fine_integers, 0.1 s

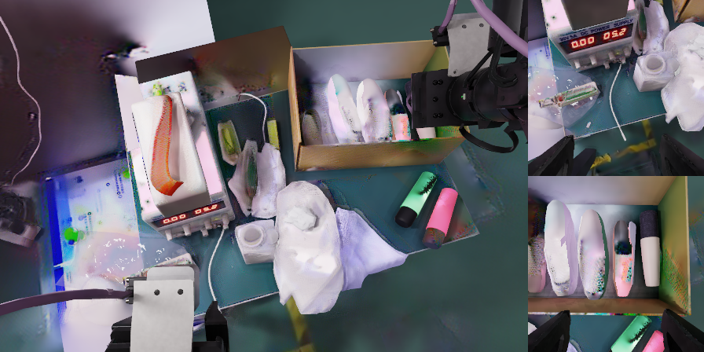R 451 -208 206, 50 7 -86, 14 -99 0, 60. L 149 97 223, 62 6 -78, 9 -100 -1, 56. Camera 149 -4 660, 36 6 -93, 7 -100 -3
45136,-20844,20602,-29912,-2092,-8097,5956,14937,9713,22316,-29308,-1293,-10232,5615

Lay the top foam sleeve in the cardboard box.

45214,-20841,21009,-29903,-1991,-8182,5966,14942,9718,22310,-29303,-1296,-10234,5640
